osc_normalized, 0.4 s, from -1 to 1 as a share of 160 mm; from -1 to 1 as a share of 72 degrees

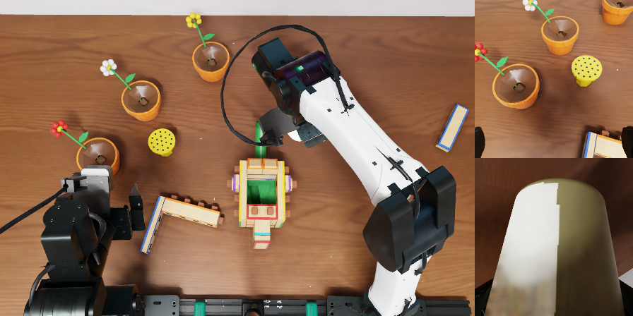R 374 -125 175, 24 -35 -90, 93 36 11, 74. L 208 260 217, 81 5 -59, 3 -100 -4, 89. Camera 24 31 901, 34 0 -94, 0 -100 0

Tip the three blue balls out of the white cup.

[-0.366, 0.450, 0.222, 0.144, 0.035, 0.123, 0.27, 0.000, 0.000, 0.000, 0.000, 0.000, 0.000, -1.00]
